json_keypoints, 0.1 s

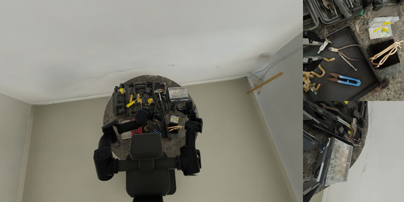R 459 -324 157, 78 23 -59, 29 -96 0, 107. L 347 -55 96, -5 -23 -97, -91 41 -5, 25. Camera 71 -38 1400, 33 0 -95, -5 -100 -1
{"right": {"points": [365.7, -351.8, 226.9, 440.8, -263.4, 156.6, 477.0, -384.7, 156.6]}, "left": {"points": [352.5, -27.7, 212.5, 326.5, -45.9, 94.7, 367.3, -64.4, 97.0]}}

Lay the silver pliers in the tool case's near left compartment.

{"left": {"points": [350.8, -41.7, 204.8, 325.1, -55.3, 86.3, 364.2, -75.8, 88.4]}}
